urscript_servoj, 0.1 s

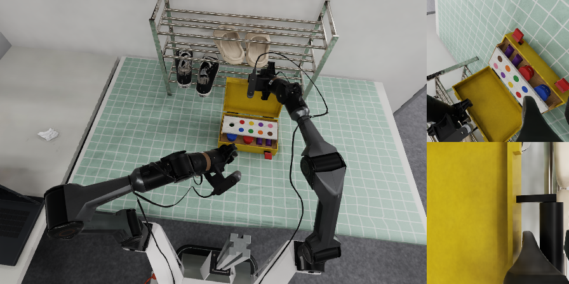R joints 19 126 -119 8 29 -86, 593 -79 233, 80 33 -50, 53 -1 85, 30. L joints -59 70 -60 18 37 79, 215 11 255, 53 -54 -66, -28 62 -73, 32. Camera -117 40 910, 50 3 -87, 11 -99 3
servoj([0.3292, 2.1972, -2.0693, 0.1359, 0.4989, -1.5016]) # right
rq_move(177) # right
servoj([-1.0380, 1.2161, -1.0500, 0.3162, 0.6439, 1.3704]) # left
rq_move(174) # left

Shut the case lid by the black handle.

servoj([0.3328, 2.2040, -2.0684, 0.1318, 0.4868, -1.4931]) # right
rq_move(179) # right
